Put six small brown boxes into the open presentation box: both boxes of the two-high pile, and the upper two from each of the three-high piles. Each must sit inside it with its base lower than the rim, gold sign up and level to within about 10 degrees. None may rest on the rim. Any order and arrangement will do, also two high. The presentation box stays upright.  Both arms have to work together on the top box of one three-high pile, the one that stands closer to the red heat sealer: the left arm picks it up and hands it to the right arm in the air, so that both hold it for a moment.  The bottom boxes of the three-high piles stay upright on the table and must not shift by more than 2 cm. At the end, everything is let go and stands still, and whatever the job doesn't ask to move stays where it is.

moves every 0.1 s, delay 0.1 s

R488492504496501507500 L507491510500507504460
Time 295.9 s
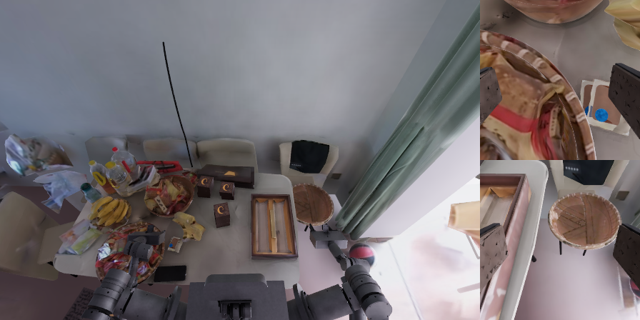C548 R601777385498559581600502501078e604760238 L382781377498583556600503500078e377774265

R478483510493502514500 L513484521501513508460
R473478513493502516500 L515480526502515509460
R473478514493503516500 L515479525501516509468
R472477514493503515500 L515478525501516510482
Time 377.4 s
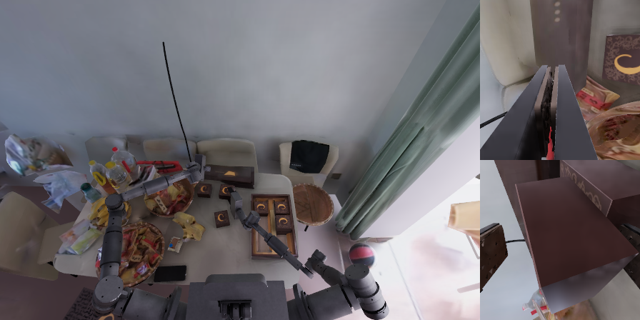C548 R477800452463530588496594466079e576770327 L439764473505582557492557418001e365694371

R500488500e496501494
R500487500500500500488e495502493
R499487500499500501488
R500491500499500500484
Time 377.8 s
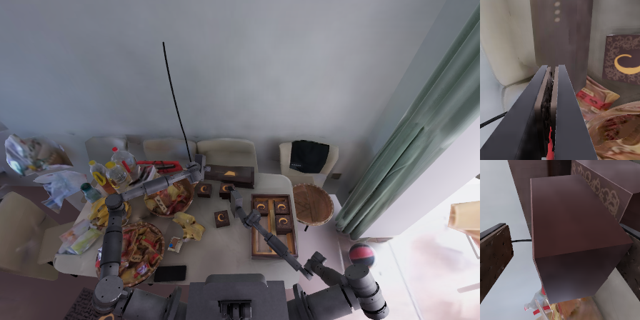C548 R477796452463530588496594466068e574770325 L439764473505582557492557418001e365694371

R500495500500500500487
R500498500500500500484
R500499500500500500487
R500498500500500500485
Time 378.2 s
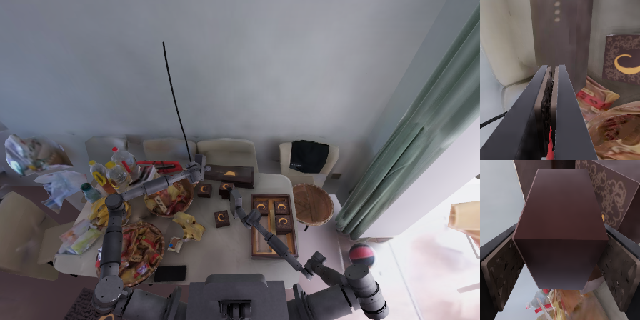C548 R477795452463531588496594465047e575770326 L439764473505582557492557418001e365694371

R500497500500500500486
R500496500500500500489
R501495500500500500489
R501485500500500500489
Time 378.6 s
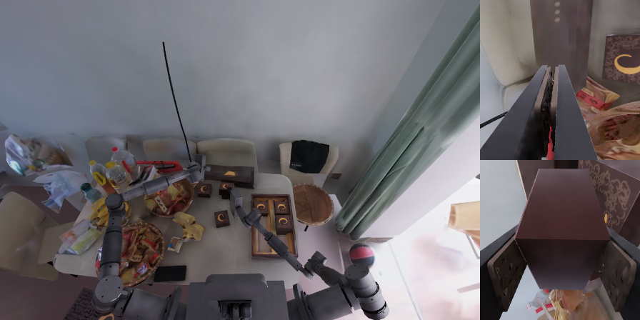C548 R477793451463531588496594465043e575770326 L439764473505582557492557418001e365694371

R500476501
R518472496498499500490
R536472491496499500490
R542472490495499500490
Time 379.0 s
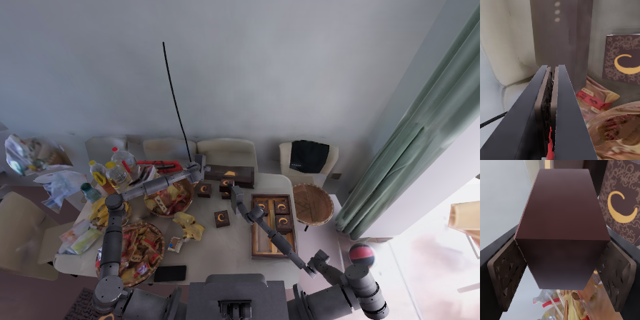C548 R481782450462532587496593464043e581770328 L439764473505582557492557418001e365694371

R542471490494499501490
R543473491494499501490
R544473491494499500490
R525484495
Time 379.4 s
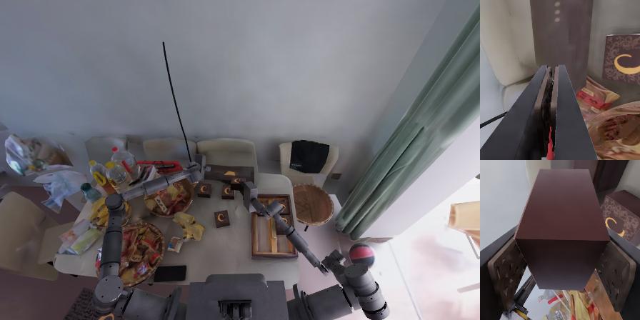C548 R499770446460540583496589455043e596771330 L439764473505582557492557418001e365694371

R508497500
hold
hold
hold
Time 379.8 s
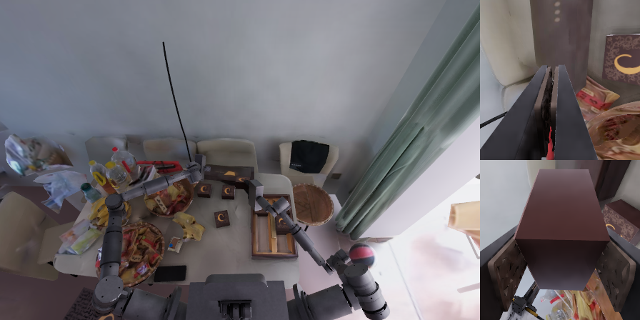C548 R504767446460541582496589454043e601770330 L439764473505582557492557418001e365694371

R505503500e501501497
R520510500496501500490e507503491
R539519498492502500490e515505485
R555523495490502501490e522506478
R566525490488501501490e527505472
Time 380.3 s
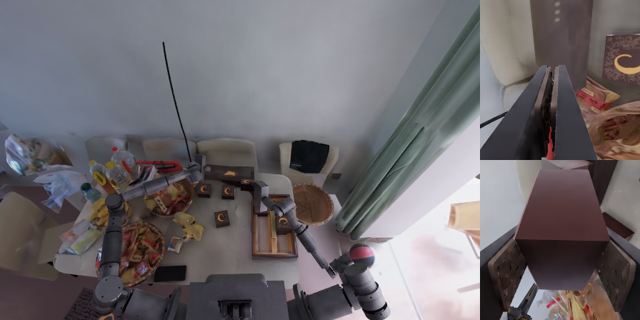C548 R515773445461548579496585447043e605772325 L439764473505582557492557418001e365694371

R571522485488499502490e530504469
R572517481491499502490e531502466
R569511478493499502490e530500465
R564506477494498502490e527498468
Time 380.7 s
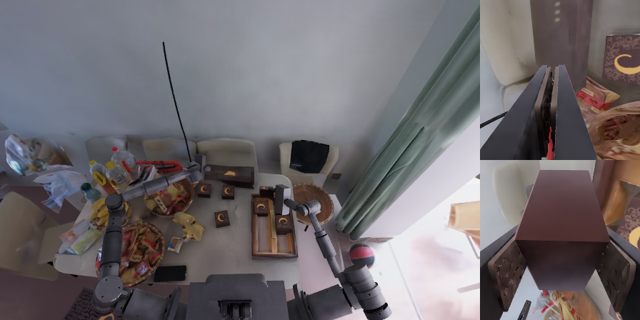C548 R545781439459558570495576435043e617773313 L439764473505582557492557418001e365694371

R554501479497497501490e523497472
R539499482498497500490e517497478
R523498489e510498487
R509499496e504499494
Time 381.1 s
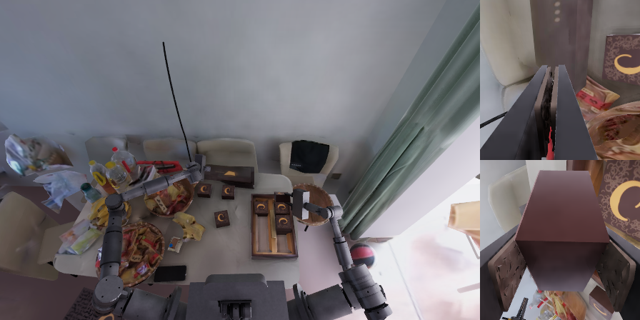C548 R565781431456561565497572431043e626772303 L439764473505582557492557418001e365694371

R502500499
hold
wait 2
L509510497500503497500e499509499
L532532490499510491500e497530496
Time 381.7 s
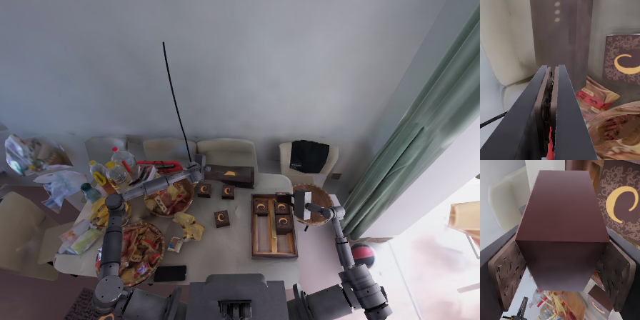C548 R566781430455561565497572431043e627772302 L440765473507582557491558419001e365696371

L553553481498516483500e496553491
L560560474499517477500e494568482
L552553473500514476500e493571475
L533541478501508479500e493560472
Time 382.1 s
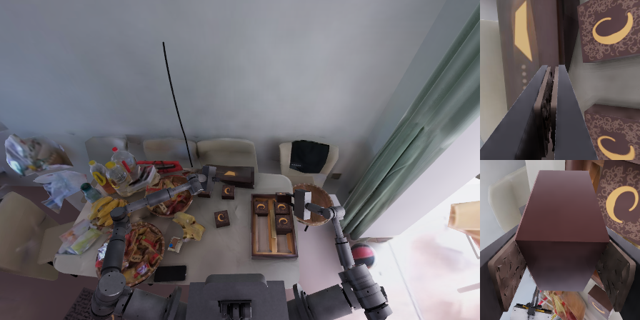C548 R566781430455561565497572431043e627772302 L463784465541575552488561421001e363715366

L515527485501503486500e494538479
L504512493500501495500e497515491
L500503499
hold
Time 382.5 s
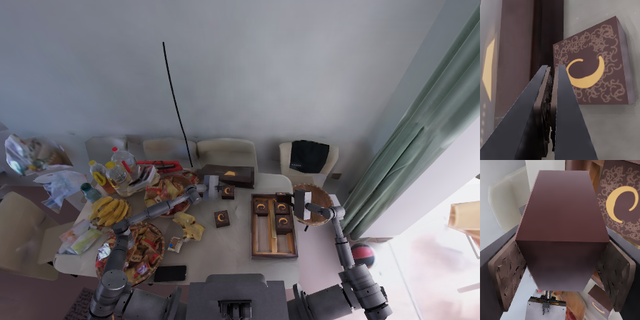C548 R566781430455561565497572431043e627772302 L469793460555567550494563423001e362730359

hold
hold
R500506500 L498505502
R500512500 L496510504
R500514500 L495512504
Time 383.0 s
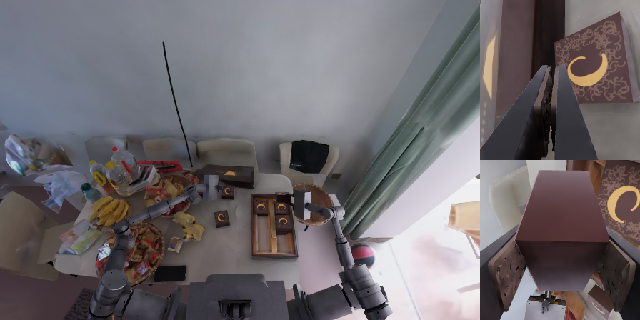C548 R566782430455561566498573431043e627772301 L469794461555566551494564423001e362730359

R500514500 L495512504
R500514500 L494512504
R500514500 L494512504
R500509500501500500537 L497512502
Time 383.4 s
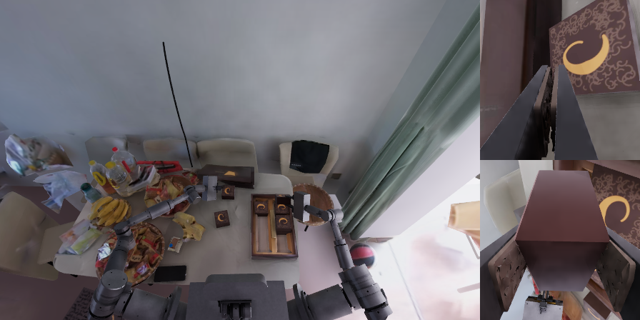C548 R566788430455561566498573431043e626773299 L466799463555566551494564423001e363731359

R500504501501500500537 L500513500
R500507498500500500522 L500508500
R500511494 L500502500
R500511494
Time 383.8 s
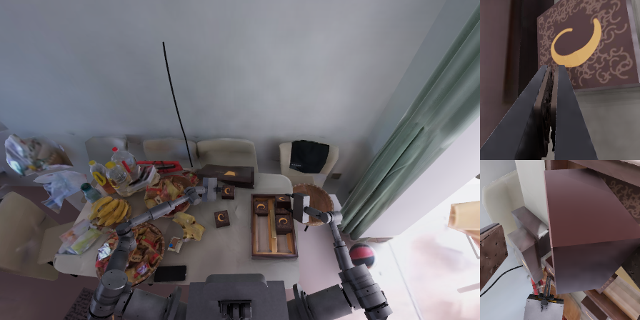C548 R566791430455560566498573432079e626773297 L466803463555566550494563423001e364733359

R500508492
R499506489
R500506488
R500500489498500500500
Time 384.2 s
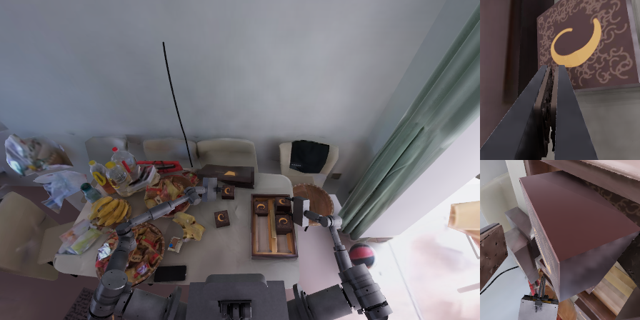C548 R566795426456561566498573432079e625773292 L466803463555566550494563423001e364733359

R500495489497500500500
R500493490497500500500
R500494492497500500500
R500497495
